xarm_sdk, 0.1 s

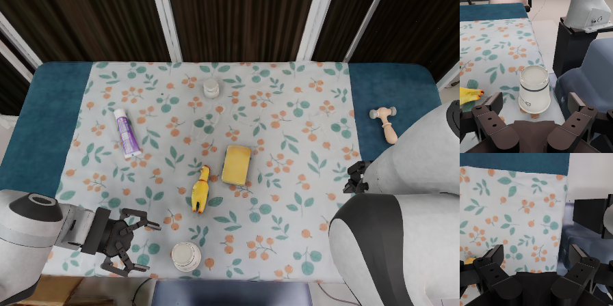R 330 -242 305, -2 0 -100, -100 -2 2, 85. L 305 176 113, -19 -82 -55, -97 23 0, 85. Camera 211 -16 867, 41 0 -91, -3 -100 -1
right.set_servo_cartesian([329.9, -241.9, 305.0, 179.1, 0.1, -89.1])
right.set_gripper_position(849)
left.set_servo_cartesian([304.6, 176.4, 113.1, 179.8, -57.0, -102.9])
left.set_gripper_position(849)

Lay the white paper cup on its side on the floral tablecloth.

left.set_servo_cartesian([307.6, 172.2, 99.5, 180.0, -60.0, -103.7])
